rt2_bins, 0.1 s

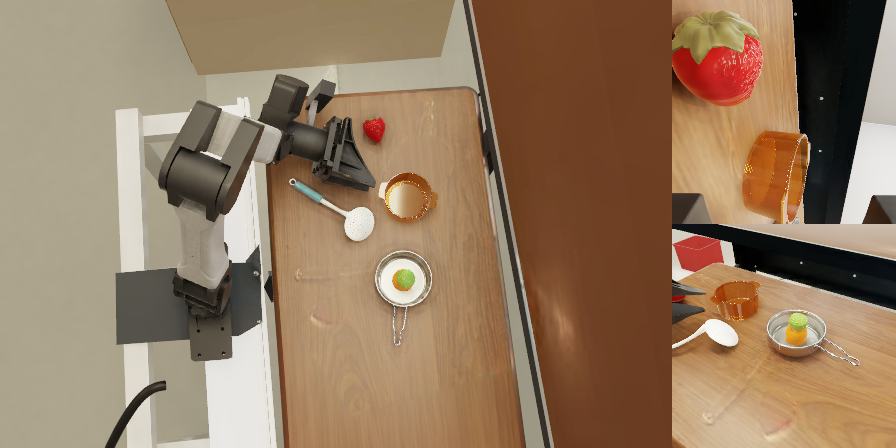R 279 173 51, 92 -26 -31, 29 -9 95, 29. Camera 200 -189 1298, 2 23 -97, 100 -8 0

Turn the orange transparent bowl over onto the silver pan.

0 133 126 127 128 128 128 147
